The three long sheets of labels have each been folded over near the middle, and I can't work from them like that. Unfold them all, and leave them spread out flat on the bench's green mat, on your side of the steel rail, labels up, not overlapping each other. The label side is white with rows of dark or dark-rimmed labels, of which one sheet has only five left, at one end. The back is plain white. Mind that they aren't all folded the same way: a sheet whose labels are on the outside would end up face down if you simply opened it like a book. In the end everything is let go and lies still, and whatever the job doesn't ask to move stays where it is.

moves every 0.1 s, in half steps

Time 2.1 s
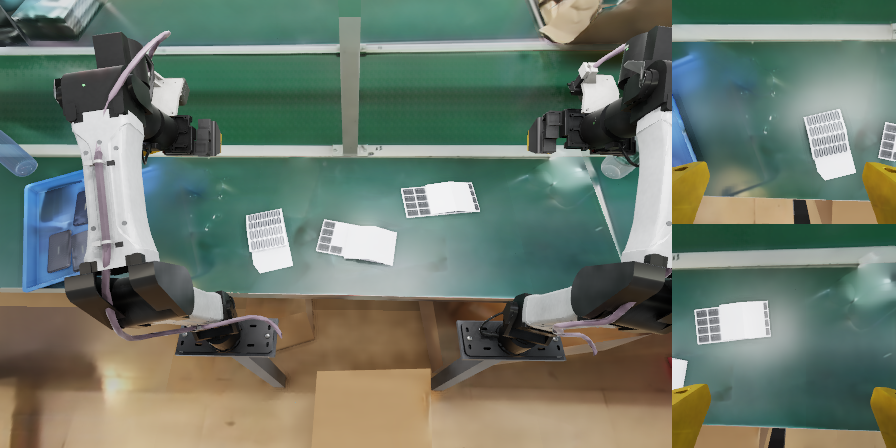C560 R599638372498589545600504496094 L426638374500589545600500500094

R475508499498500505494
R452516496495500509494
R407532491490500516486
R381538488486504522488
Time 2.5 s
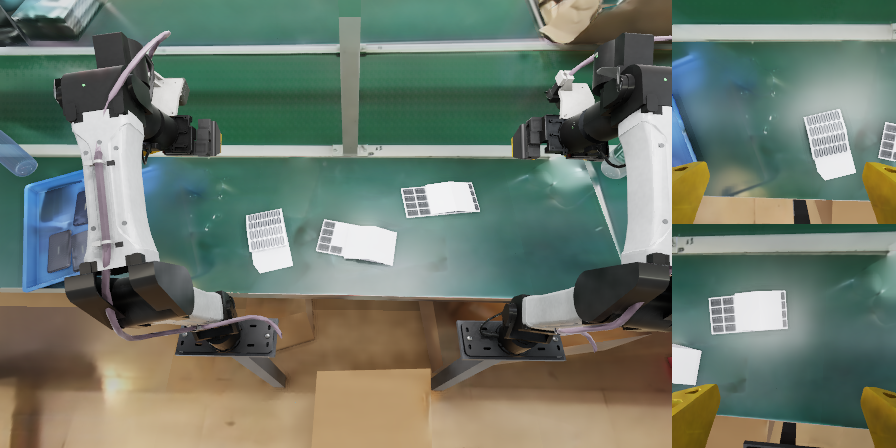C560 R589644372491592538600509501080 L426638374500589545600500500094

R369544485483510521483
R371546486480516518488
R373552485475520512483
R378562490472524507488
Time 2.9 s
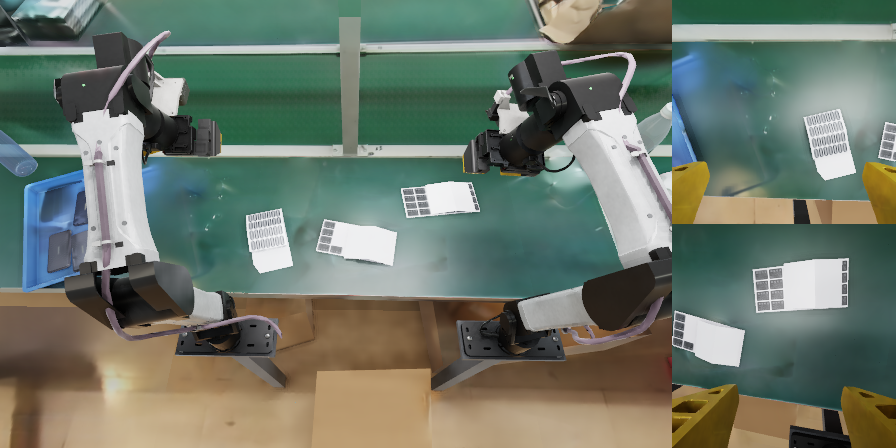C560 R565652368483595525598518501057 L426638374500589545600500500094

R379572493471524499483
R384576493471526494488
R384576493475526490483
R385576495479524488488
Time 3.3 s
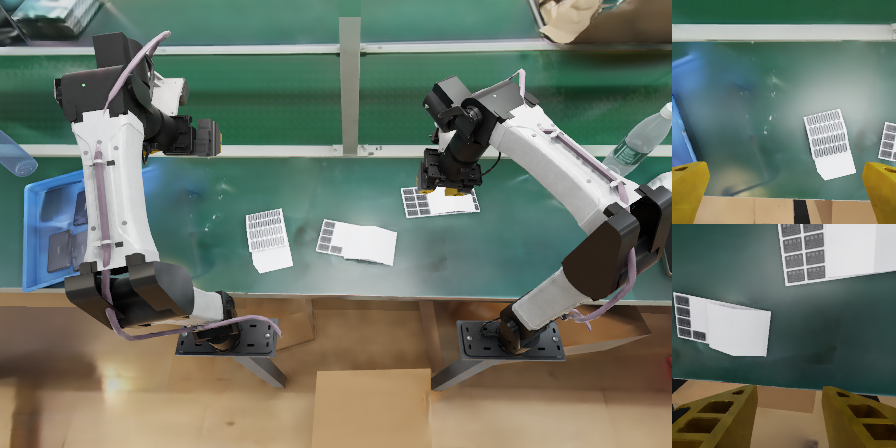C560 R544667365488599506599512493034 L426638374500589545600500500094

R384574498485524487493
R380568504492522488500
R377564508498522492500
R376564506501520493500
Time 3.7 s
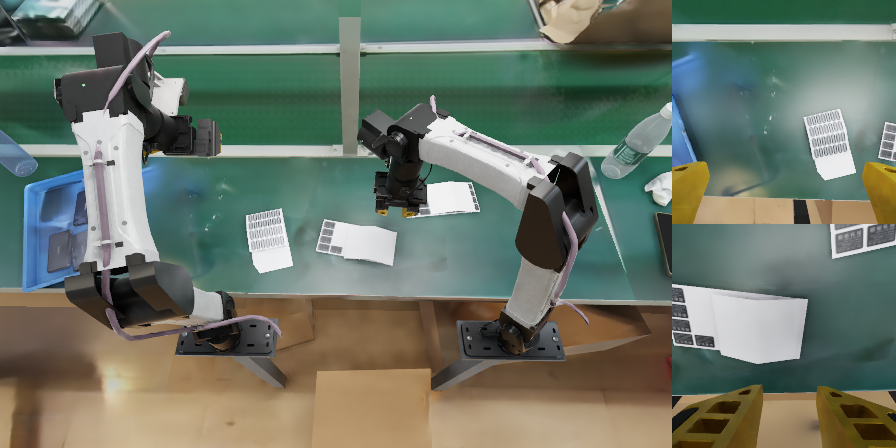C560 R525682362497600496599503487030 L426638374500589545600500500094

R378568505504520494500
R376572506505518496500
R397560507508516498500
R416546509509514500500
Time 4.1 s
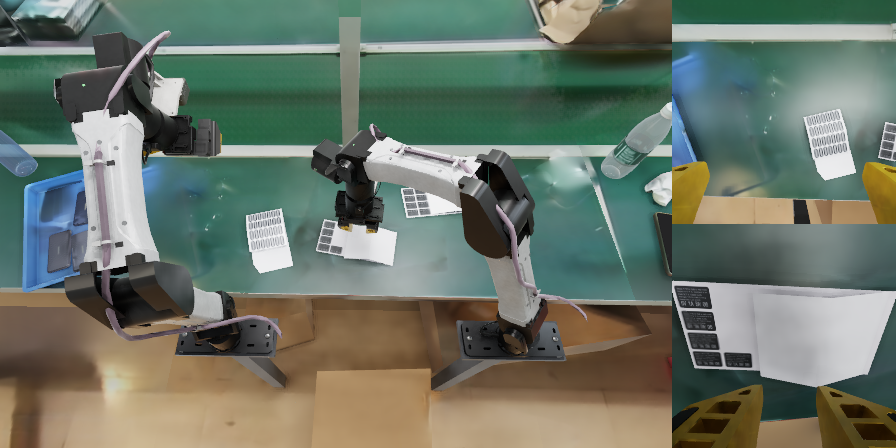C560 R508697360501600494598498482030 L426638374500589545600500500094

R448516512510512502500
R468498515510510502500
R481488516510506502500
R483488515510504502500
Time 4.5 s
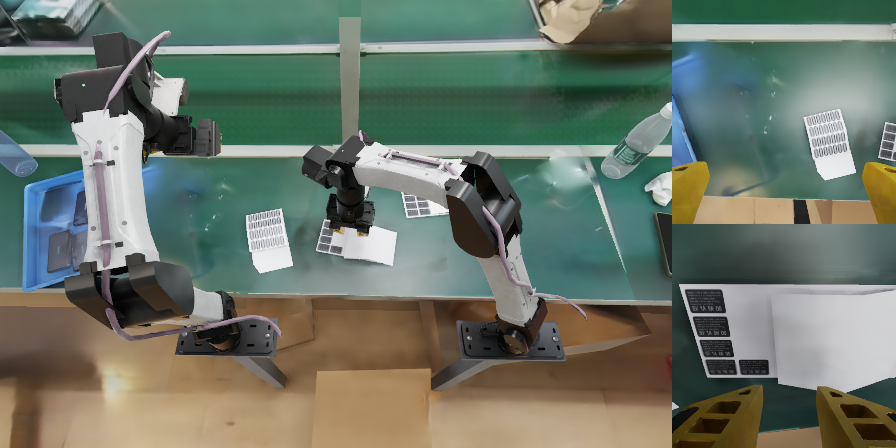C560 R504699361501600494598498478030 L426638374500589545600500500094

R484490512508502503500
R485492511508502503500
R488494508507500501500
R492496506
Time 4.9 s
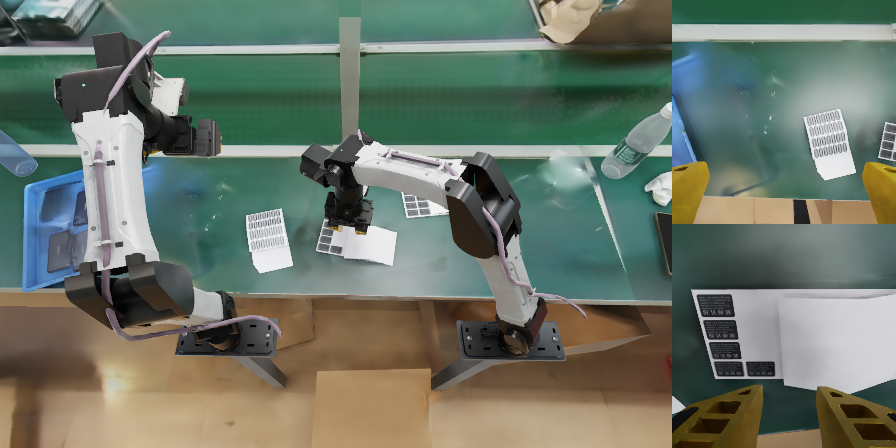C560 R503698362500600497597499478030 L426638374500589545600500500094

R493498503
hold
hold
hold
R496522497498496501500
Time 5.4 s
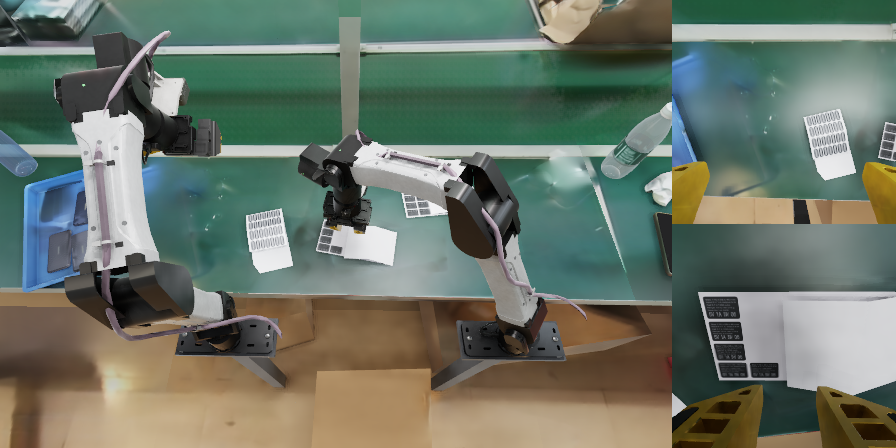C560 R502698362500600499597500478030 L426638374500589545600500500094

R495544494498492501500
R501566488496490497500
R515580480494490492500
R519570480493492490500
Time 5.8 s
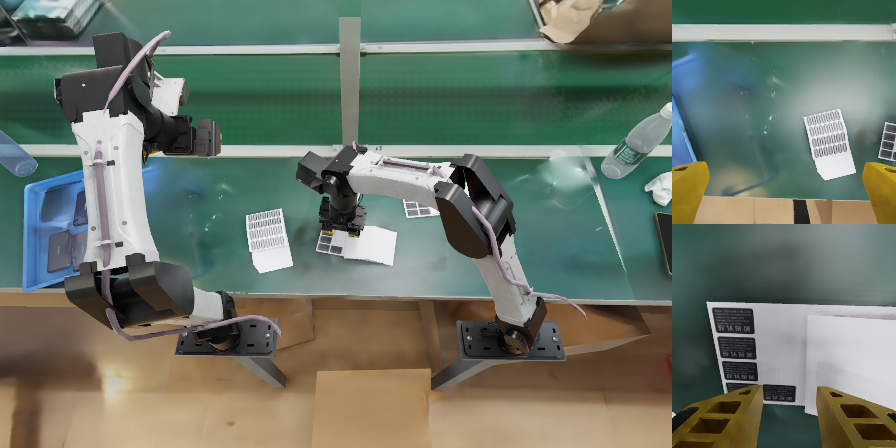C560 R499706363497600501598503480030 L426638374500589545600500500094

R520552482493492490500
R517532485495494494500
R518524487495494494500
R520520486495496494500
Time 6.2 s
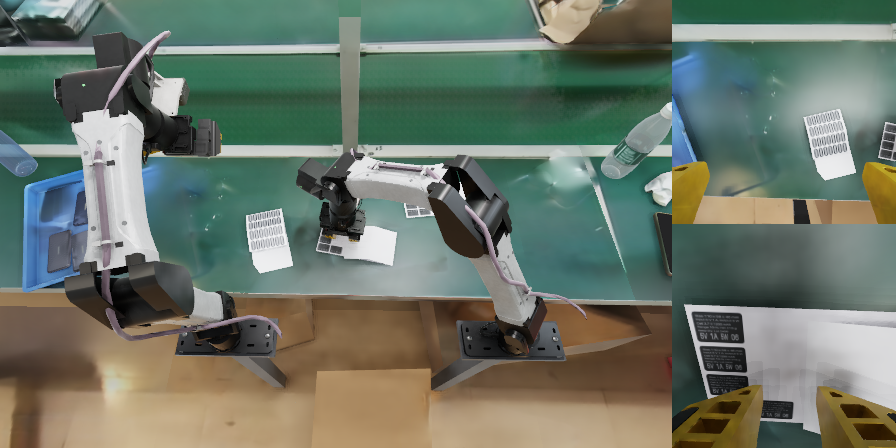C560 R499709363498600500598502481030 L426638374500589545600500500094

R518518487495496494500
R518516487495496494500
R518516487495496494500
R518516487495496494500
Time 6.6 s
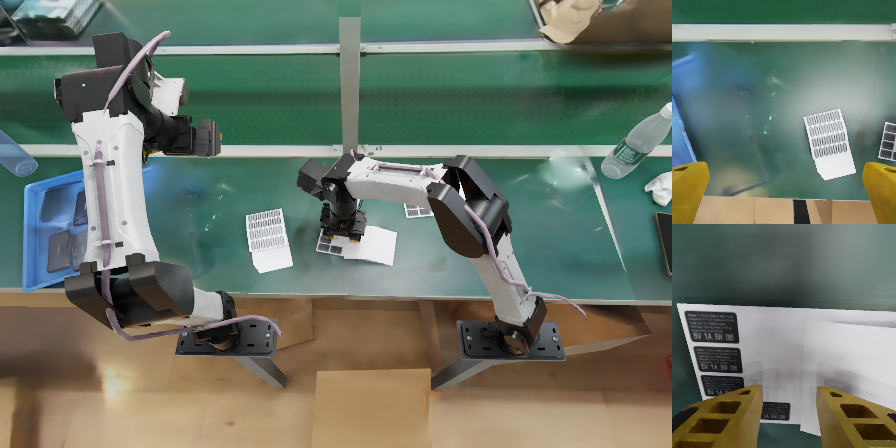C560 R500710362499600499598501481030 L426638374500589545600500500094

R515514489496496495500
R510508493
R505504497
R504502498
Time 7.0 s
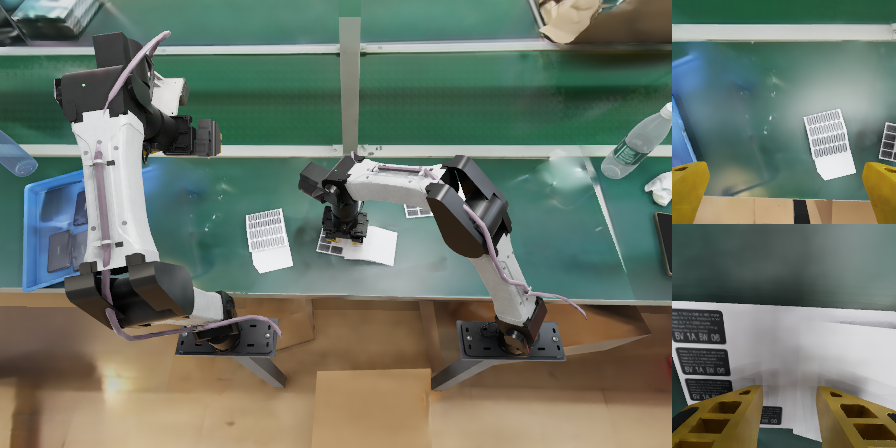C560 R501711361500600498599500483030 L426638374500589545600500500094

R504502498
R504502498
R504502498
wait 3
R502500499500502500470
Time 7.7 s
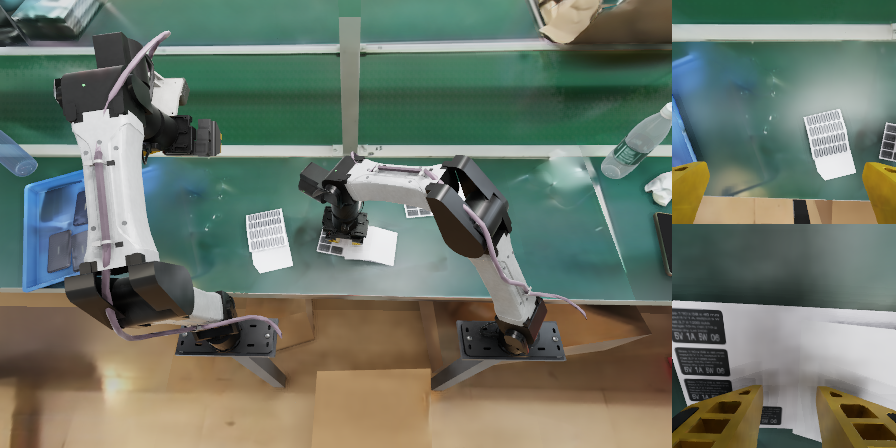C560 R501711361500600498599500483030 L426638374500589545600500500094

R502500499498502501470
R496496502501500502491
R495494503501500502492
R495494503501500502492
R495494503
R495494503
R495494503
R495494503
R495494503
R495494504
R495496503
R495494503
R495494503
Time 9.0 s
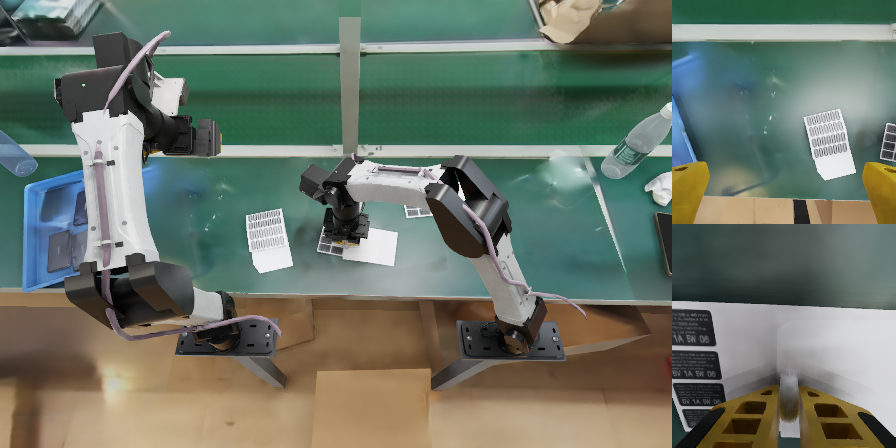C560 R502712361501600498599498483008 L426638374500589545600500500094

R495496503
R495496503
hold
hold
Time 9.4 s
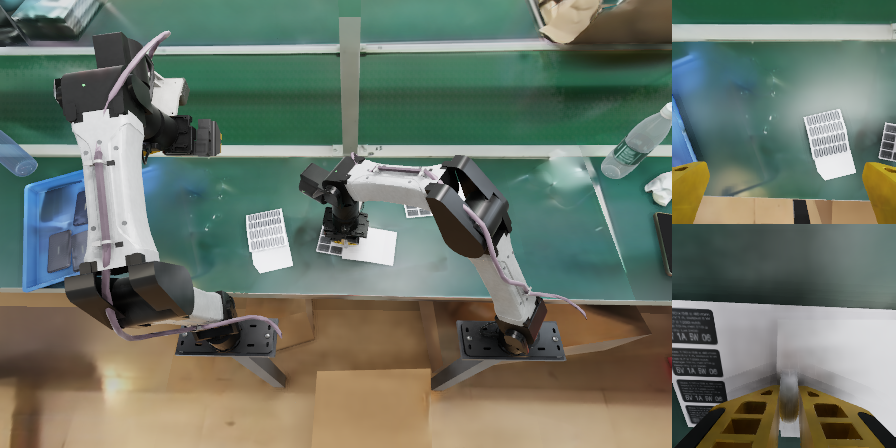C560 R502711361501600498599499483008 L426638374500589545600500500094

hold
R504472500
R508444498
R523410498
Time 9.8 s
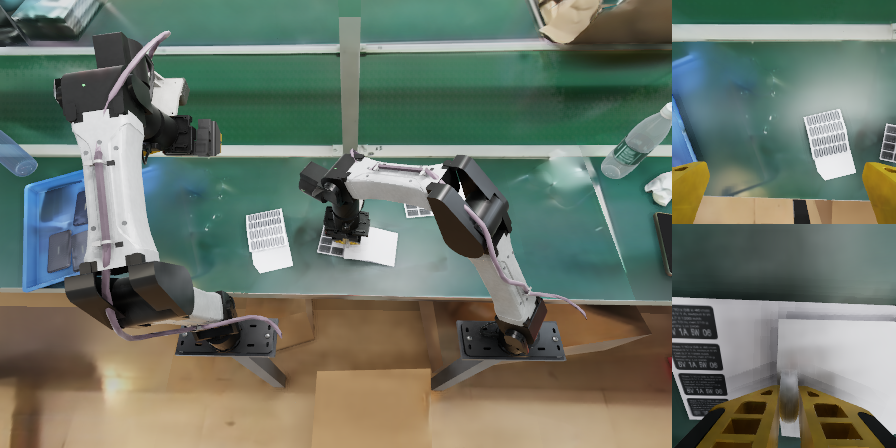C560 R503709360504600496598496483008 L426638374500589545600500500094

R535382499505502506492
R556370496508502512492
R574374498509504514492
R606408489506504508492
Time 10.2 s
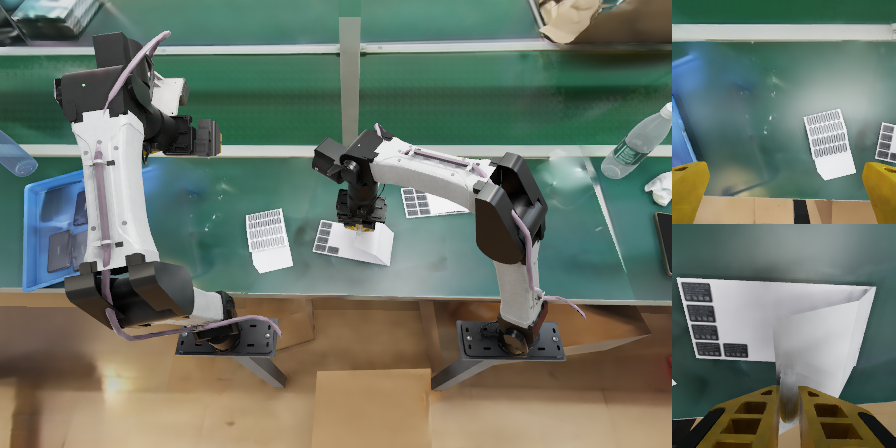C560 R509691359499600499598501482008 L426638374500589545600500500094

R629446478
R637482472498502496492
R640498469497502495492
R637520468
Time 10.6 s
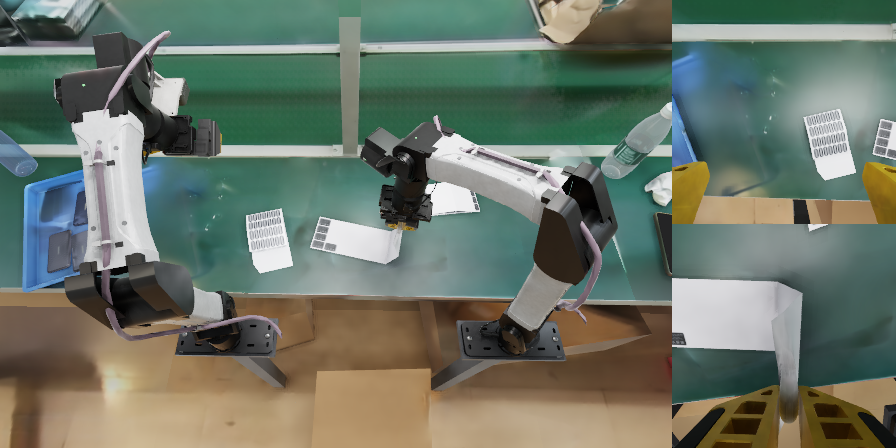C560 R533684355499600499597501477008 L426638374500589545600500500094

R632536470498500496492
R624560472
R616576469
R594586470496494497492
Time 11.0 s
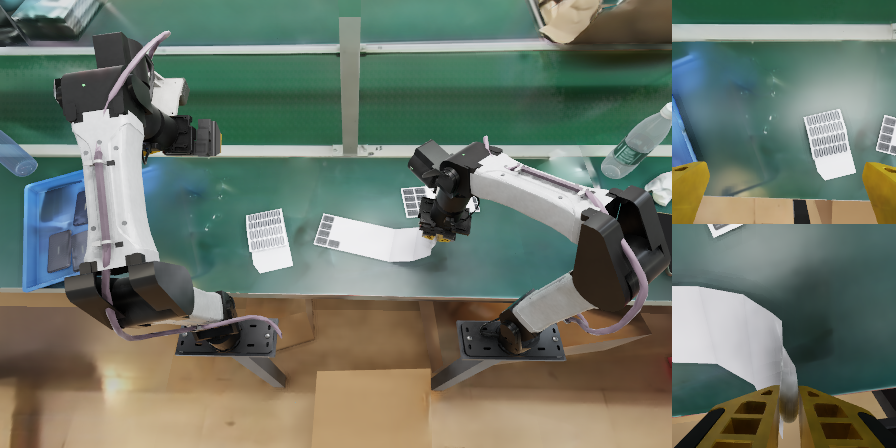C560 R552693352498600500597502474008 L426638374500589545600500500094

R577590472496492495492
R553582477496492495492
R540572477494494496492
R528556480496496497492
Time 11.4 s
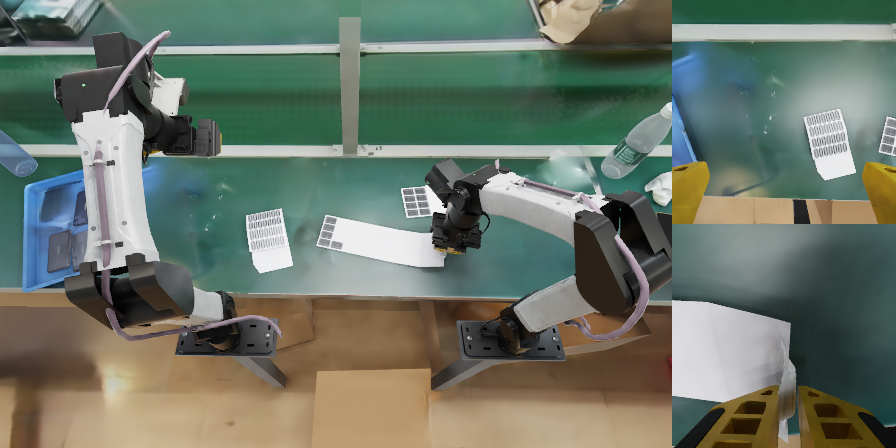C560 R558704351498600500597502476008 L426638374500589545600500500094

R524550480494496496492
R518538478493498494492
R517528481493498494492
R516520482494500496516
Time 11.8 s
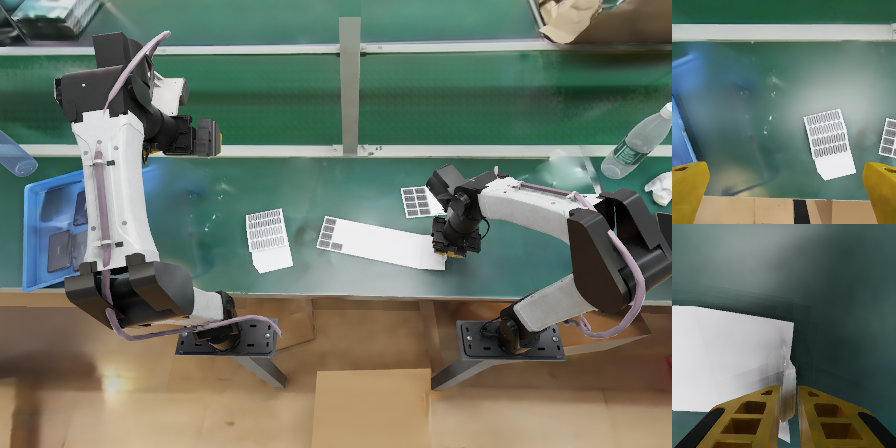C560 R559707351498600500597502477010 L426638374500589545600500500094

R516520482494500496516
R516520482494500496512
R516518482494500496500
R514514487494500496500
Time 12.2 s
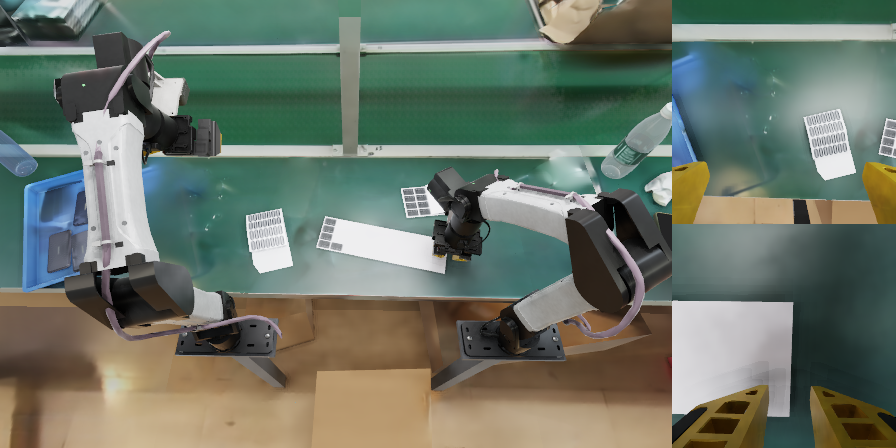C560 R560709349499600498597501477023 L426638374500589545600500500094

R508508494
R505504496
hold
hold
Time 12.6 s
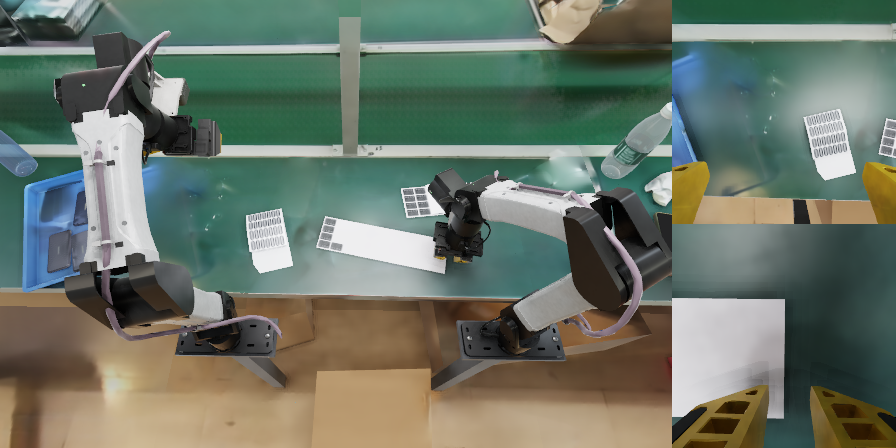C560 R561710349499600497597500477023 L426638374500589545600500500094

hold
R498478501500500500507 L513514494495510503493
R494454501500500500507 L523528487491520504493
R471416514 L540558477481540511482
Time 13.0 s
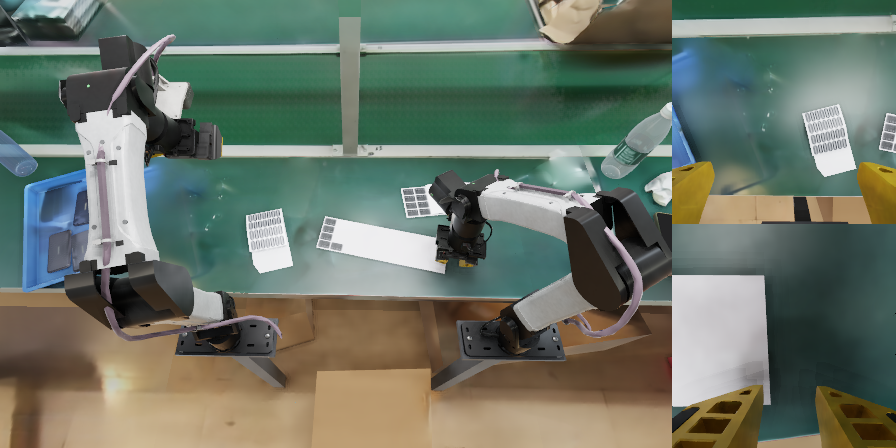C560 R563708345503600491597495477029 L428642373501591541600501496084

R442380536514500507500 L550576470476556516485
R412370548520502510500 L551586467474564519479
R401376543518502509500 L547588469474568519485
R392390538513506509500 L543588475475570518479
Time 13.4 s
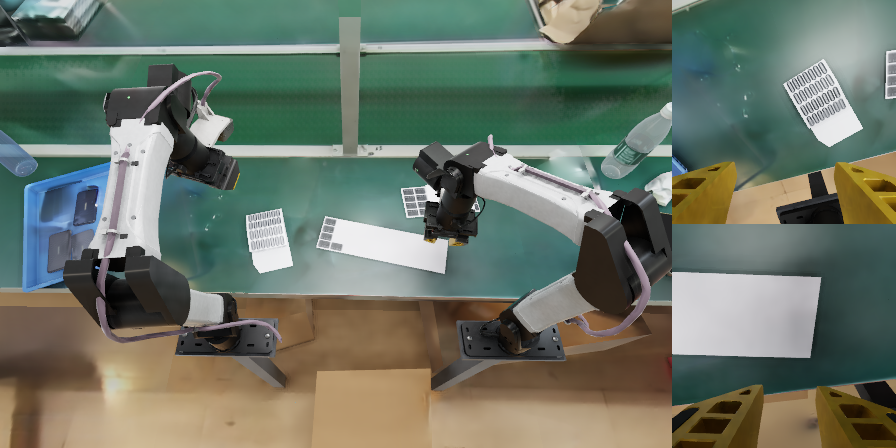C560 R551689351501600496598499480029 L436656367506597524594503465055

R386406535510506506500 L542588476475572518485
R400428528508508507500 L540596477475574518479
R415442523508508507500 L539602479475576517486
R448462512507508506500 L538608477478576515493
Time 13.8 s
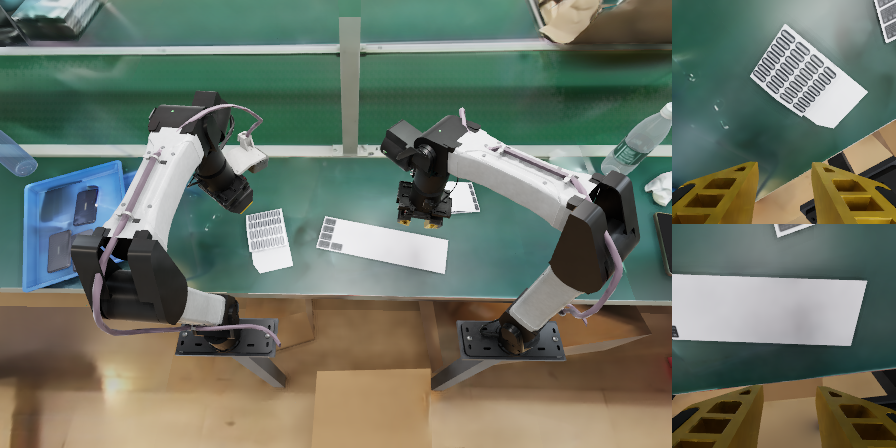C560 R538679355499600498598501479029 L442669364505599511578503437031

R468474507504506505500 L539608475482578513500
R481482502504504503500 L540610472487580510500
R484484503 L540610472489580510500
R484484503 L534592473491568509500
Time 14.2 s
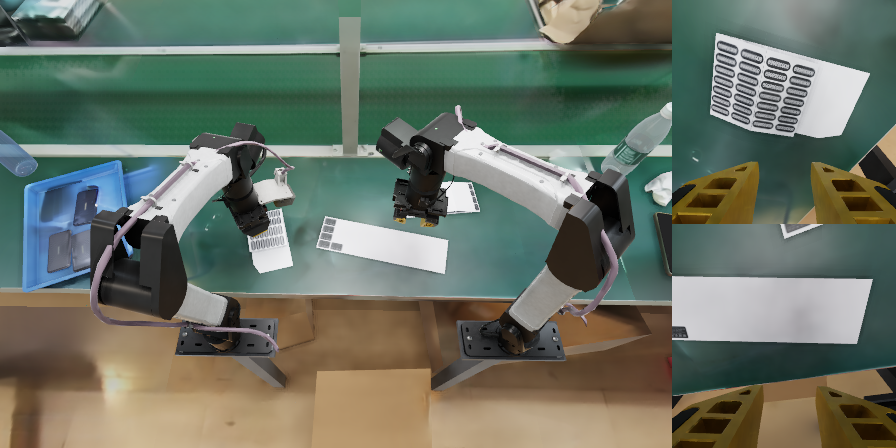C560 R536678356499600499597501477030 L450689360501600503544502410031

R484484503 L527574474492558506500
R487488502 L515542484495538504500
R493494499 L506522490495524503500
L503510496496512502500
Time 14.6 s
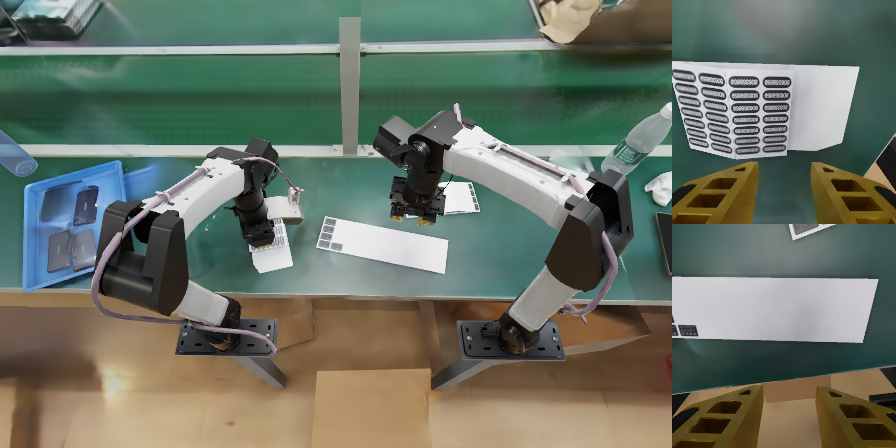C560 R534676356497600500597503477030 L452696358500600500528500404031

L503508496498508501500
L504508498498508501500
L504508498498506501500
L501508497
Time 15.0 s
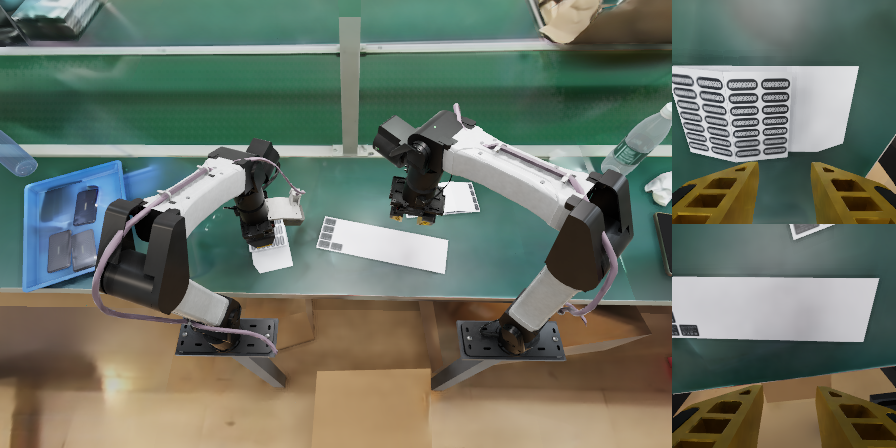C560 R534676356497600500597503477030 L452696358500600500526500403031

L501506497
hold
hold
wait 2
L500524500500504500500
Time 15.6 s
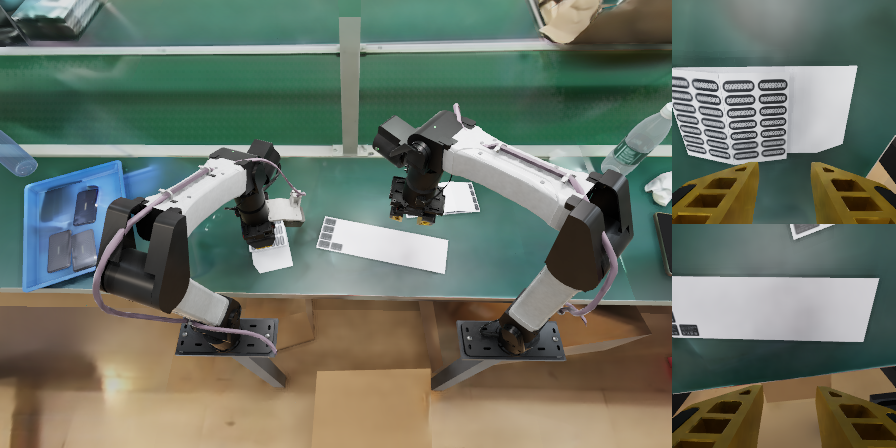C560 R534676356497600500597503477030 L453697358500600500524500403031

L501550502500506500500
L498568496498506501500
L499570494496506502500
L498550492
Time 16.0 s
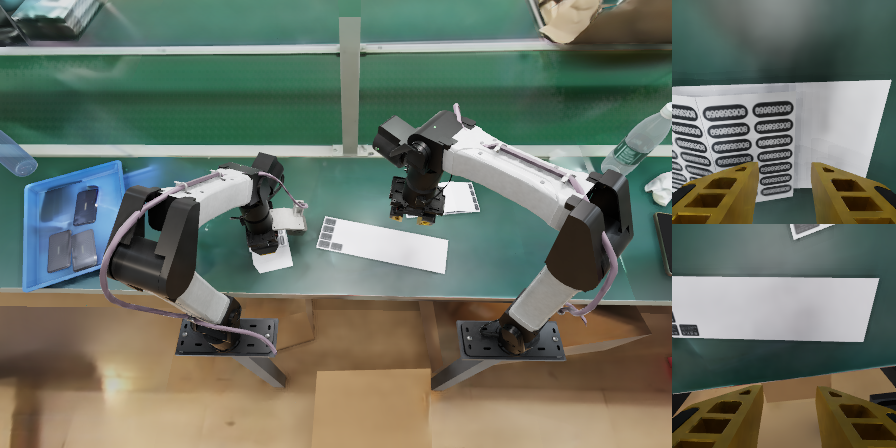C560 R534676356497600500597503477030 L453708359500600500522500402031

L497532495
L499514498
L500508500
L499504498
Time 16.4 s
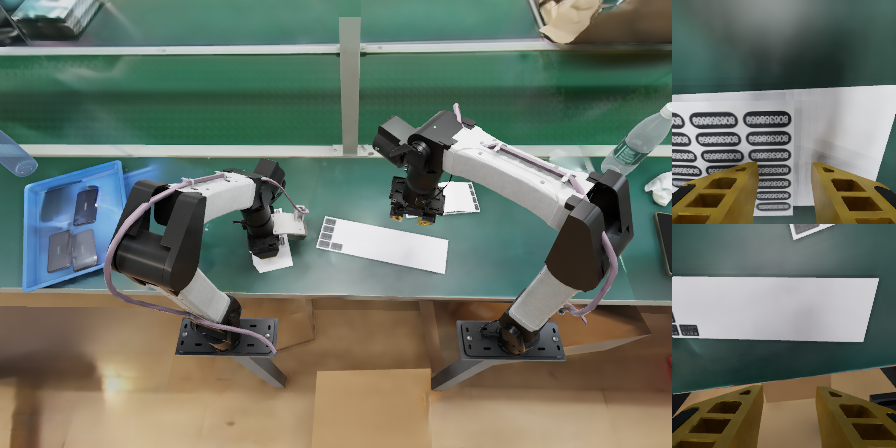C560 R534676356497600500597503477030 L453711358500600500521500402031

hold
hold
hold
L500502500500500500469
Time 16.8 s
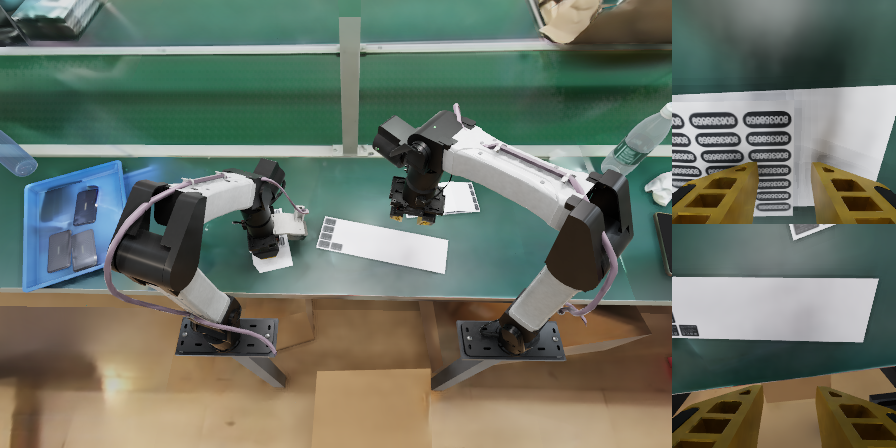C560 R534676356497600501597503477030 L453711358499600500521500402020

L500502500500500500469
L500502496497500499492
L500502496497500499492
L501500497497500499492
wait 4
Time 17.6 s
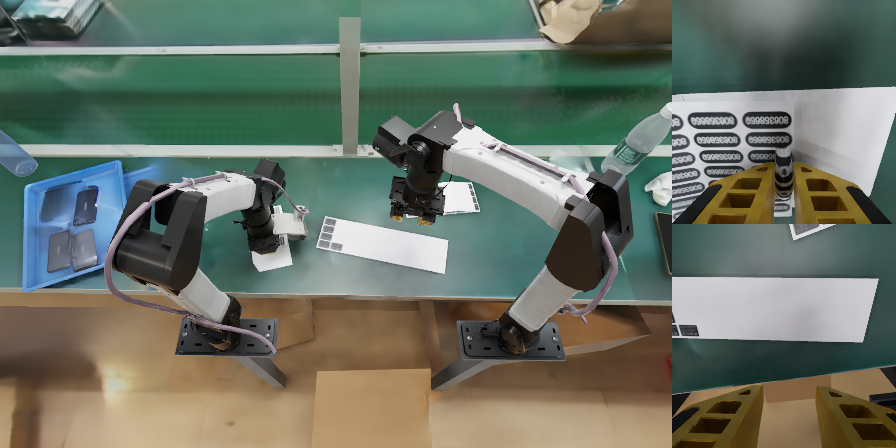C560 R534676356497600501597503477030 L453712358499600500521500402008

L474478506500498500492
L446458512500496500492
L407436524504478498492
L387418552513462498492
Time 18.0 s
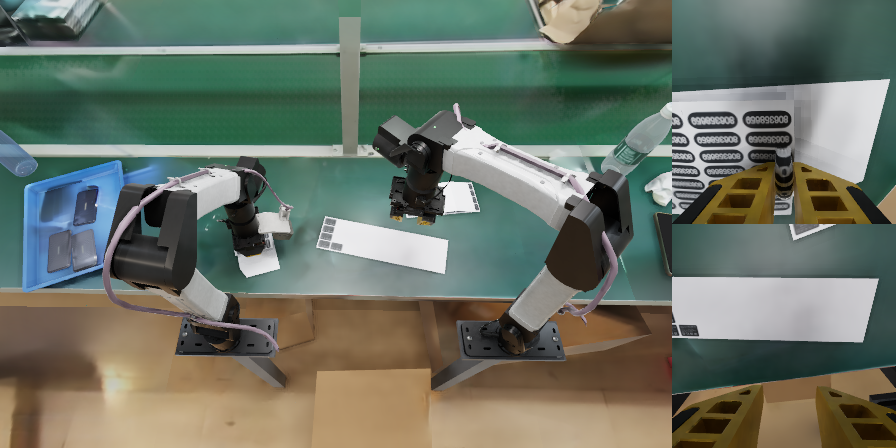C560 R534676356497600501597503477030 L442708356499600492530493405008

L383416562520446499492
L388424558519438502492
L398432546515430504492
L403436544513424505492
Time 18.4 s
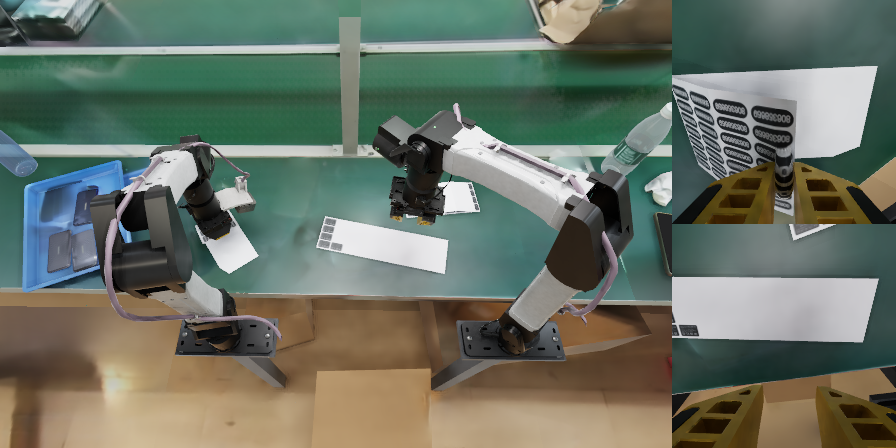C560 R534676356497600501597503477030 L424697362501600496560497420008

L408440539511420504492
L410444534508416503492
L412442533507414506492
L414440532509412505492
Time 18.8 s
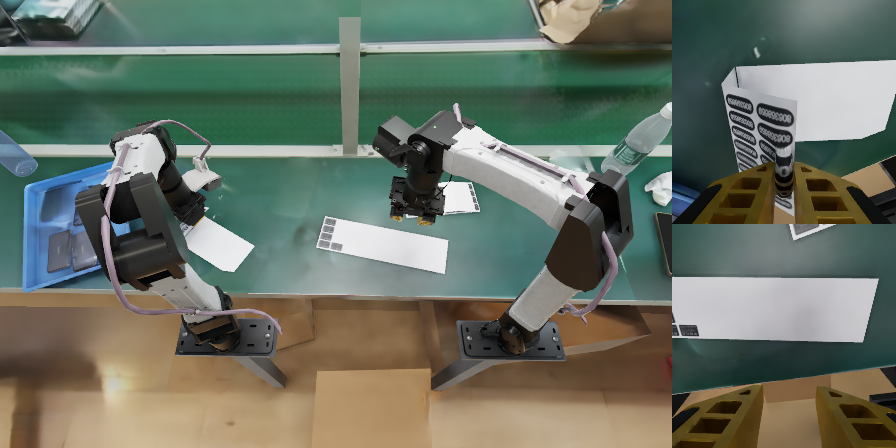C560 R534676356497600501597503477030 L411690365501600497587497450008

L414434532510410506492
L414428530510408506492
L425410529512408507492
L432394526518410509492
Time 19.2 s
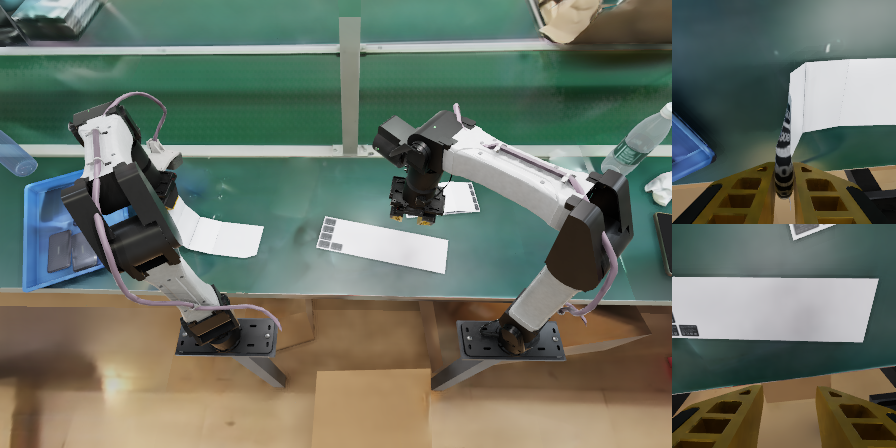C560 R534676356497600501597503477030 L400679368501600498600499492008

L452376521527426514492
L468364515535444517492
L477364509538456520492
L478358506544462523492
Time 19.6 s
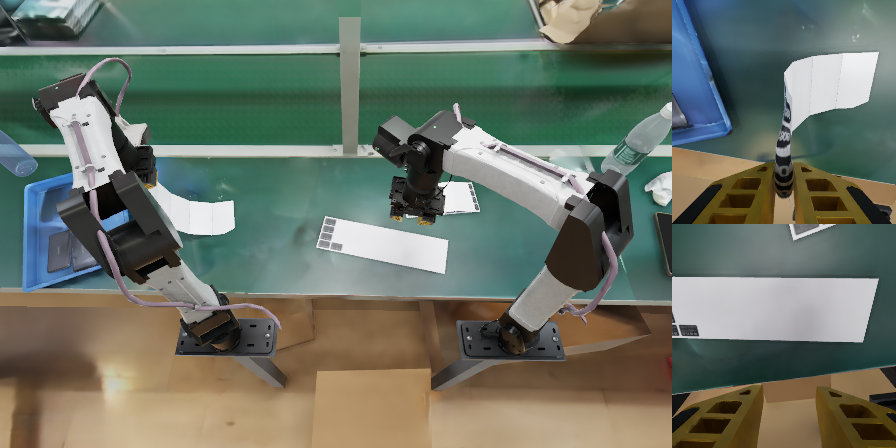C560 R534676356497600501597503477030 L396662371494599510598504518008

L487366504545464521492
L496378502541466516492
L509400505535474512492
L519412507531482510492
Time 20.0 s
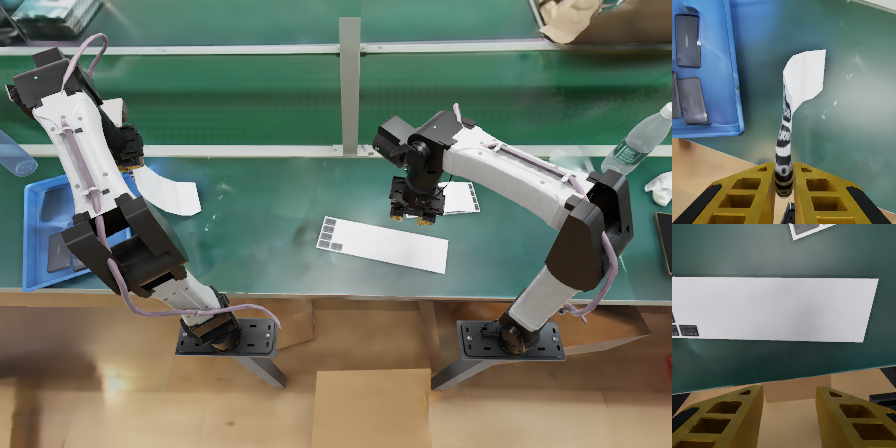C560 R534676356497600501597503477030 L396648371485596525595507531008

L544438514526490503492
L568454521521494499492
L593484529511494490492
L607512533501492484492
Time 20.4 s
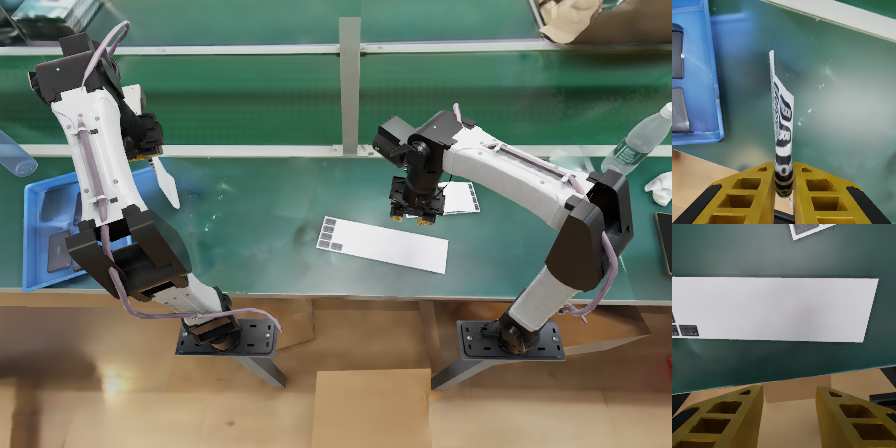C560 R534676356497600501597503477030 L408645376488595530596503529008

L608534531493490481492
L604550528487488482492
L604562532481486483492
L608566537480486485492
